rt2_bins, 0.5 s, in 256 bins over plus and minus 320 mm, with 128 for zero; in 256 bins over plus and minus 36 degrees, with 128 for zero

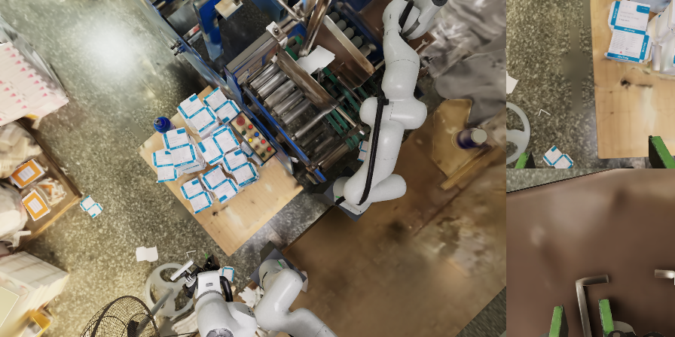R 440 -1032 257, 26 -28 -93, -95 10 -29, 30. L 342 387 475, 46 1 -89, -3 -100 -3, 88. Camera 380 50 1466, 5 -6 -100, -74 -68 0

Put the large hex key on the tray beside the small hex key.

0 124 132 144 128 134 128 167 128 128 128 128 128 128 0
